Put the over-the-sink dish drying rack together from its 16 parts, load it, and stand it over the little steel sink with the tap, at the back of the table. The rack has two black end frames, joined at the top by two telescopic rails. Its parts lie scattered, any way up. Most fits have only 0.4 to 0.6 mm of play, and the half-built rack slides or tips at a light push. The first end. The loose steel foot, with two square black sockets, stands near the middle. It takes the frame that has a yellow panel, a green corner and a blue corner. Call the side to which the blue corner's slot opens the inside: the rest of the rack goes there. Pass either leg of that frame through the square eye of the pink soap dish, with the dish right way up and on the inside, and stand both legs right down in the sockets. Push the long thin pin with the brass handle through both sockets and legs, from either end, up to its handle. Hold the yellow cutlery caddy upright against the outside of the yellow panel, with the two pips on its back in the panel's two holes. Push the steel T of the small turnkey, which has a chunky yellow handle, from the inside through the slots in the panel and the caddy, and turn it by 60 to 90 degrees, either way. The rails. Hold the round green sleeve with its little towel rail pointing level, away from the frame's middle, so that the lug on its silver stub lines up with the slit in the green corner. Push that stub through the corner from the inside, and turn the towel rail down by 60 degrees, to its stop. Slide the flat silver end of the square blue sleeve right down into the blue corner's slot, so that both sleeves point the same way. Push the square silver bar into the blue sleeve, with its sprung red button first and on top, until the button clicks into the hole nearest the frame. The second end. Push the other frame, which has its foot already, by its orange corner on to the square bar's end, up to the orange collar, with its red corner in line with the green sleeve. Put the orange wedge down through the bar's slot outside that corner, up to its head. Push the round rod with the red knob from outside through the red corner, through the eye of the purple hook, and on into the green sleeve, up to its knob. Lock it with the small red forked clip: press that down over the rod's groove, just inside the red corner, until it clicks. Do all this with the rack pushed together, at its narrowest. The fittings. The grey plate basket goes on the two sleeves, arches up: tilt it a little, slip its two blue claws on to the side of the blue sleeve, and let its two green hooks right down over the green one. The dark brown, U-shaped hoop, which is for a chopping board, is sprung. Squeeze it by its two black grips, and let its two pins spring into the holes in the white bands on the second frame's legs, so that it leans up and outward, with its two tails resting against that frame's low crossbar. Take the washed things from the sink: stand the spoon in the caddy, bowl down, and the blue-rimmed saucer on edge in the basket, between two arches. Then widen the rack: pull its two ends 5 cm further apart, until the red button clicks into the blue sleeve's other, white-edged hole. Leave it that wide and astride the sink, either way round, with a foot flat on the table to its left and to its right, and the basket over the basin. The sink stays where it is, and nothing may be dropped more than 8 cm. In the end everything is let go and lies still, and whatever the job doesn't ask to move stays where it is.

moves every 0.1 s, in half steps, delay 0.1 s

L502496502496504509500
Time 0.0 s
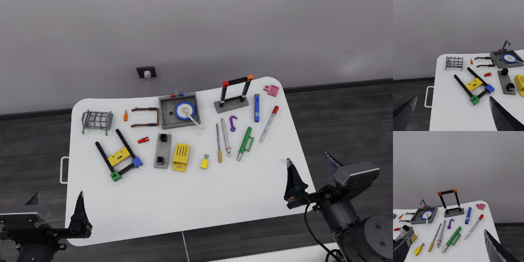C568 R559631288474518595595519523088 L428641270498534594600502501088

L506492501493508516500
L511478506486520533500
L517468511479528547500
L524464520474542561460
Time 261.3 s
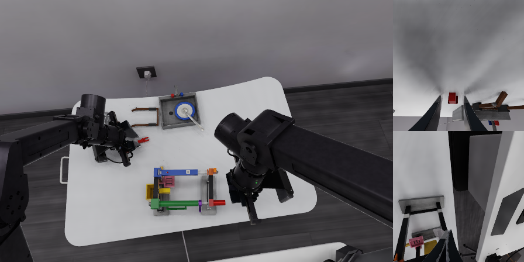C568 R522654267485592465511466406000 L458687316546587518464500593025

L502502500500500500474
L500500500500500500487
L500500500500500500494
L500500500500500500494
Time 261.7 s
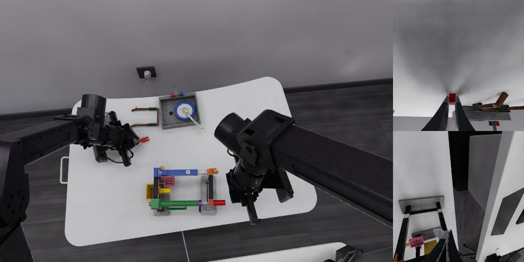C568 R522654267485592465511466406000 L458687316546587518464500593007

L500500500500500500494
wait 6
R502504502494508499500 L500492500
R507508503489516496500 L500482500
R511514504474532495500 L500470500
R513518505464544493500 L500456502
R518522511451558492500 L499460504
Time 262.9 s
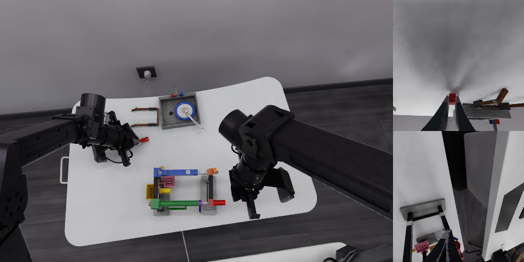C568 R524657269481588457494455411000 L458684316546587517464500593007

R519520512447564490500 L500468502
R517518515441570492500 L507474496504508501493
R516514519441570492500 L513470495509518502493
R517510523439572492500 L529452490521538504493
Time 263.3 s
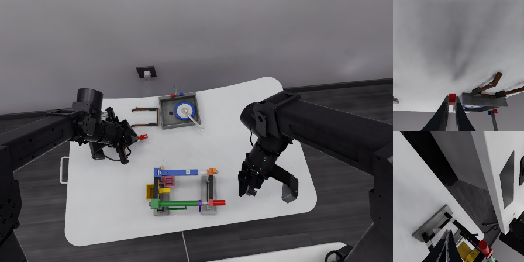C568 R529662274464573441459431440000 L459679316546587517468498595007

R517508525440572494500 L538438484529554504493
R517506525442568496500 L551422477540568504493
R516504527444562497500 L557420468544578505493
R513502524453552499500 L559422461548582504493
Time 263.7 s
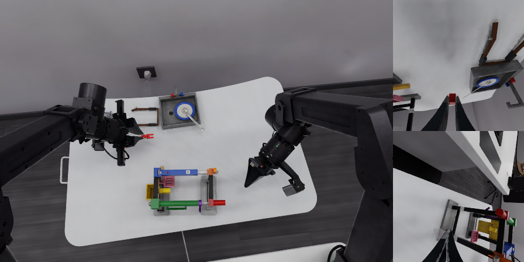C568 R533665280441554440440421487000 L467667312550585518505477597007

R510500520459544500500 L559426459550584504493
R505496513469532500500 L557434458552582504493
R502494508478522500500 L556438456552582504493
R498492502486512501500 L554442454555582501493
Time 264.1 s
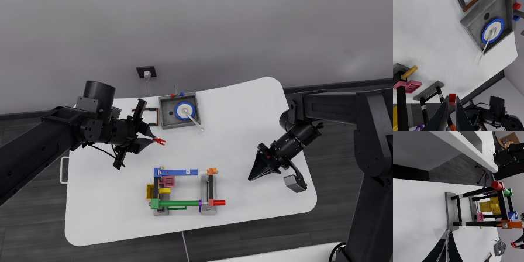C568 R536666283429545445440421513000 L477655305556581516550451572007

R498492498490508502500 L552446455557580499493
R497492496492504502500 L552452455559578498493
R497494496492504502500 L552454457562578495493
R497494496494504501500 L550458457562574495493
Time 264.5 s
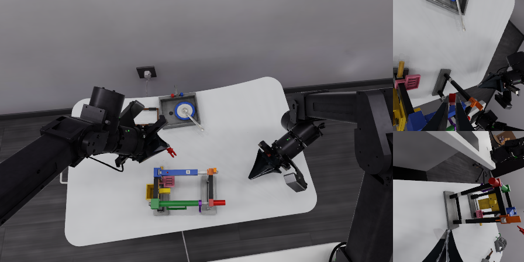C568 R536666284429544445440421515000 L487647296563576514573435521007

R497494495494504501500 L548462457562570493493
R497494496 L548466457564570493493
R498496498 L548466455565570491493
L546468454569570488493
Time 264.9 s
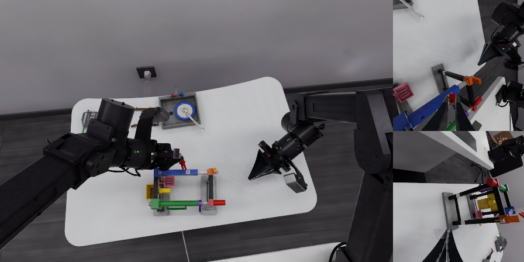C568 R535666283428542446441421518000 L495643288571570511569436467007

L545468450571570488493
L544468448574568485493
L542468446574568485493
L539472449574564483493
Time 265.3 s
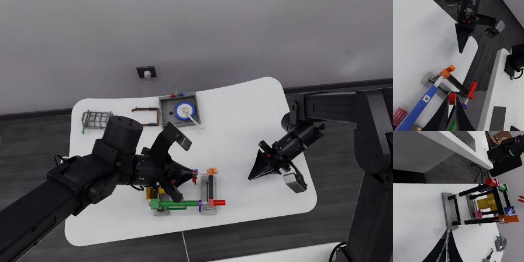C568 R535666283427542446441421518000 L502639277579561507541456420007

L537476450572562483493
L530488455564552483493
L525494460556544484493
L517510472540532488493
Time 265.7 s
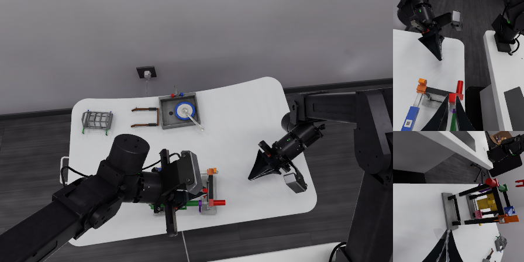C568 R535666283427542446441421518000 L507639269584554501509488401007

L514518481529522490493
L509520492517512492493
L507518496509508494493
L506506499505504495493
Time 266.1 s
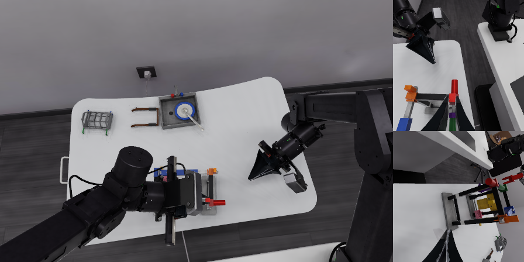C568 R535666283427542446441421518000 L508644266586552500501499400007

L504496499503504495493
L504492499503504495493
L504492499503504495493
L504492499503504495493
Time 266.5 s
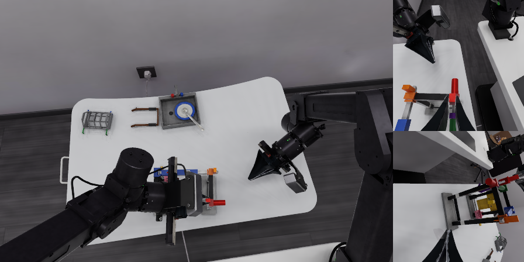C568 R535665283427542446441421518000 L508645266586552500500499400007

L506492499503504495493
L504494499
L502496500
hold
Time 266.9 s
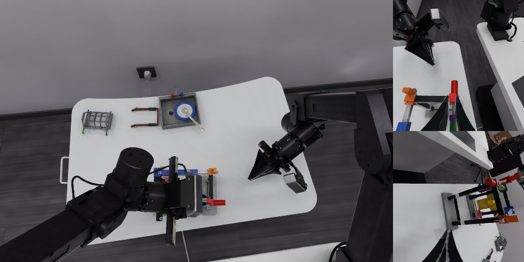C568 R535665283427542446441421518000 L508644266586550499499500400007

hold
hold
L500502500500500498493
L500506500
L500510498
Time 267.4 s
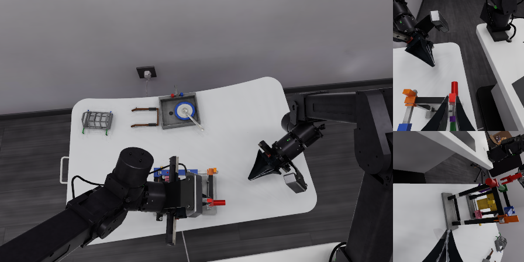C568 R535665283427542446441421518000 L509644266587549499498501400007

L498512498
L498512498
L498514498
L500516498
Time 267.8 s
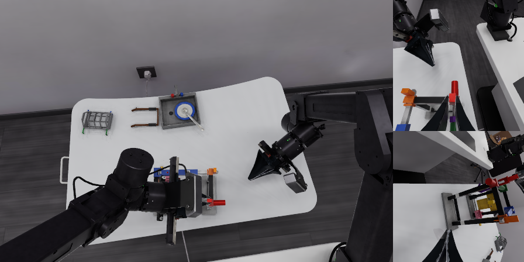C568 R535665283427542446441421518000 L508645266587549499498501400007

L500518498
L500514498
L498514498
L498516500
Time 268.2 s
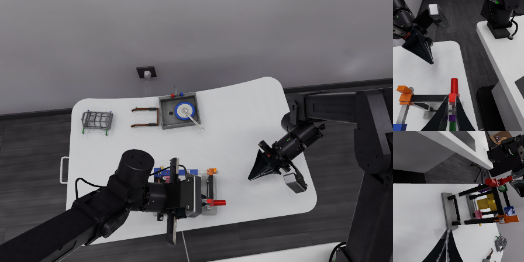C568 R535665283427542446441421518000 L508647266587549499498501400007

L498516500
L498516500
L496514501
L496510501
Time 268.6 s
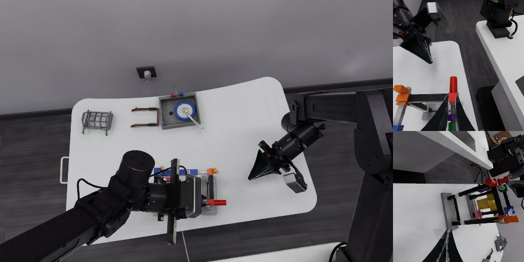C568 R535666283427542446441421518000 L509649266588548498498501400007

L496508501
L496508501
L496508501
L496508501
L498506500
L498506500
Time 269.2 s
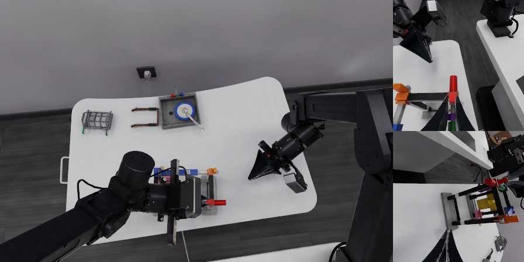C568 R535666283427542446441421518000 L508649266588548499498501400007

L498506500
L498504500
L498504502
L498504502
L498504500
L498504500
L498504500
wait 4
L500502500
L500500500
L500500500500498500514
L500500500500498500509
L502498498500500498506
L505492493499504494500
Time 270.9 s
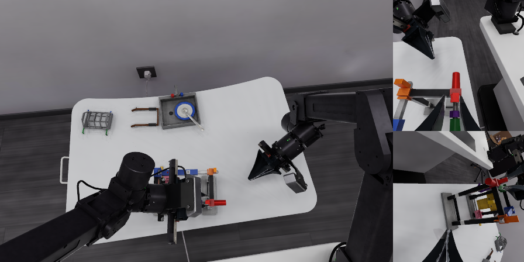C568 R535666283427542446441421518000 L508650267586551501501501400016

L505492493499504494500
L505492495499504496500
L505492495499504496500
L505492495499504496500
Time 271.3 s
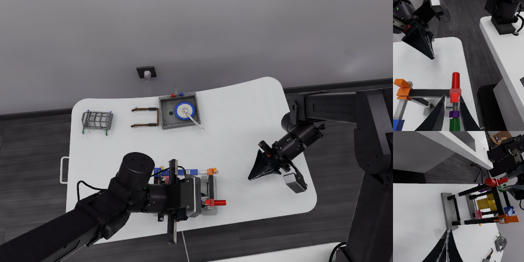C568 R535666283427542446441421518000 L508650266586550501500501400016

L491486498
L480480500
L464472503
L454468503
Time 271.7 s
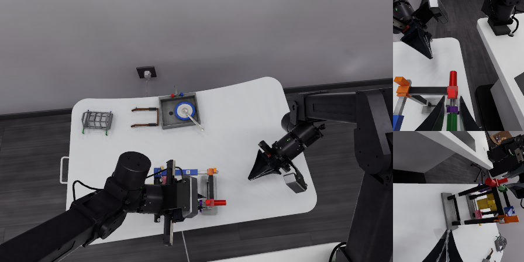C568 R535666283427542446441421518000 L505648266587550499500499400016

L451468520498494502500
L452468536495488507500
L462474573489472515540
L468484603484458522540
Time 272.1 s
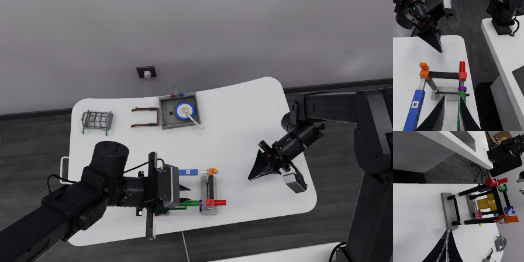C568 R535666283427542446441421518000 L496642273585553505508496400028

L452508624479442527540
L433524630475436530540
L409534625475434530528
L399536617477434527512
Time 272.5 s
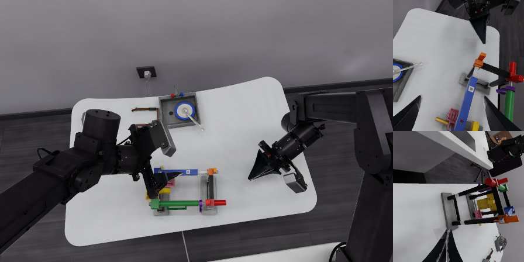C568 R535666283427542446441421518000 L486646296569569524544487411086

L386538603479436527500
L378538594479436525500
L370536582480438524500
L364536575480438524500
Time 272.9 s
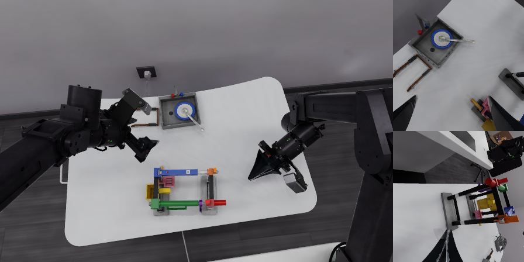C568 R535666283427542446441421518000 L464653314544582536577485438087

L358536564480438524500
L354534554482438524500
L359534541484442522500
L370532535486448521500
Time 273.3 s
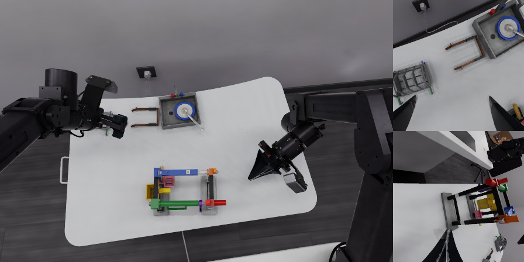C568 R535666283427542446441421518000 L439661324518591537596492472087

L402538528489460517500
L428542525495470513500
L459534519498482509500
L477522519501492506500
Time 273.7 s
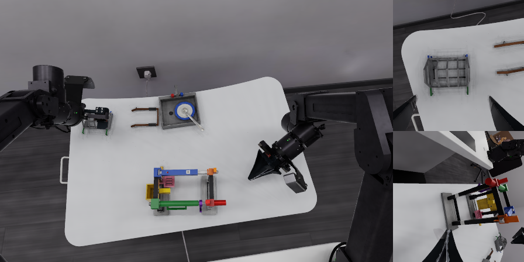C568 R535666283427542446441421518000 L425670327504595532600498492087

L487506517505496503500
L490498512505498503500
L489494508505498503500
L491494506
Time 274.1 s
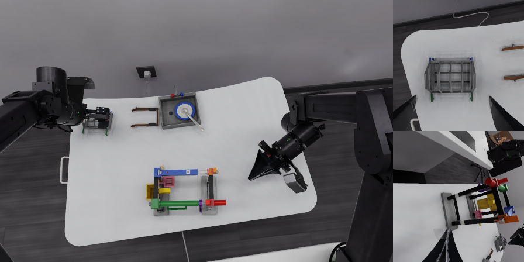C568 R535666283427542446441421518000 L425671328504594533600498492087

L491494506
L491494506
L493494506
L495494505
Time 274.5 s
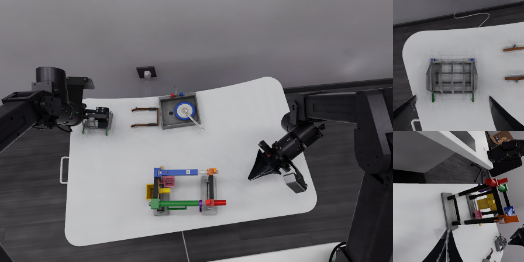C568 R535666283427542446441421518000 L424671329503594533600499493087

L496496503
L498496502
L498496502
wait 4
L501510506
L502522510
L502532512
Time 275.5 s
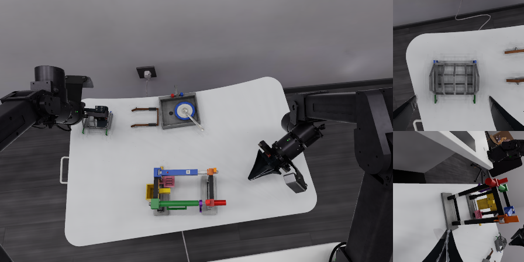C568 R535665283427542446441421518000 L423671330503594535600500493087

L504536507
L503528505
L503522505
L503522504
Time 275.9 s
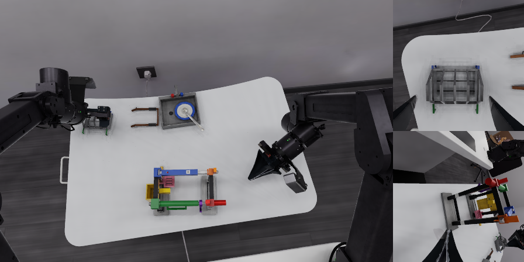C568 R535665283427542446441421518000 L423675332502594535600500493087

L503522504
L503524504
L503524504
L504520501
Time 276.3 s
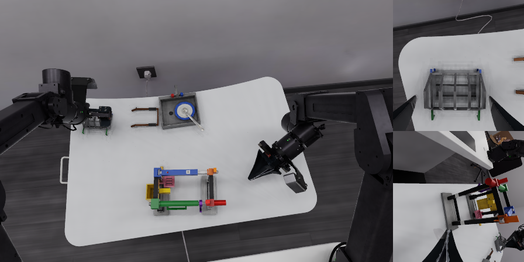C568 R535665283427542446441421518000 L423678333502594535600500493087

L504514499
L504510499
L502510500
L502510498
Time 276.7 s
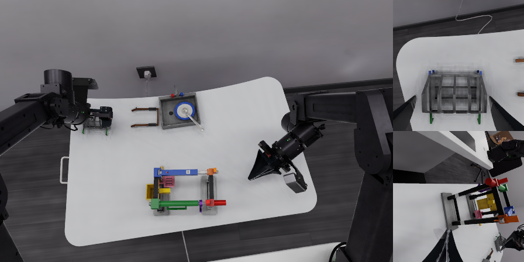C568 R535665283427542446441421518000 L423679333502594535600500493087

L502508498
L502504498
L502504498498500500460
L502502498500500500460
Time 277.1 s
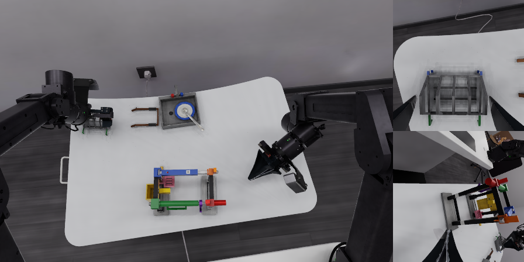C568 R535665283427542446441421518000 L424679333503594534600500493076

L500502498500500500460
L500502498500500500460
L500502498500500500460
hold
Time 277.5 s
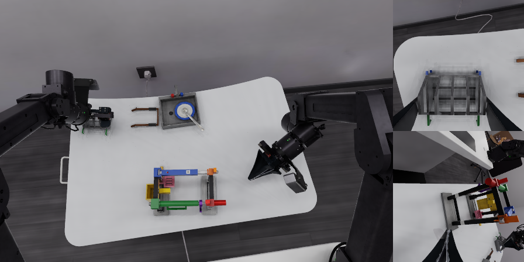C568 R535665283427542446441421518000 L424679333503594535600500493076

hold
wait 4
L500488500
L500474500
L502452498
